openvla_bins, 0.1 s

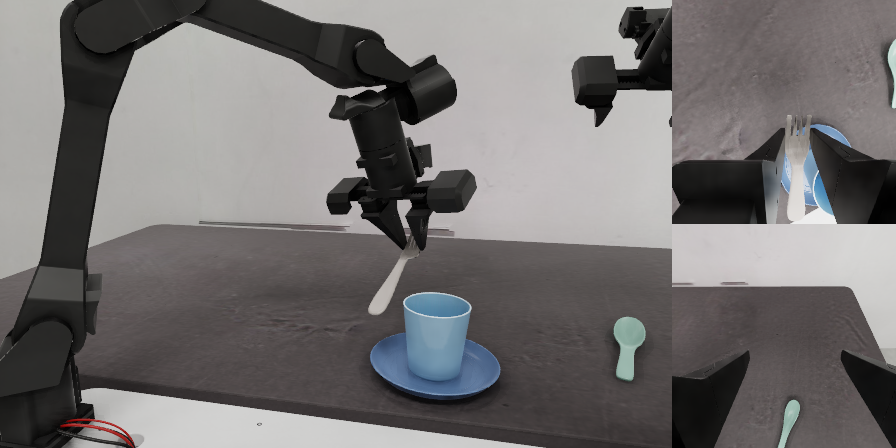R 394 -137 609, 16 45 88, 98 4 -20, 86. L 99 23 616, 32 84 44, 81 0 -58, 19. Camera 289, 0 -98 -21

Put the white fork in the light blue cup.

128 128 128 128 128 128 255 139 114 113 144 150 125 21
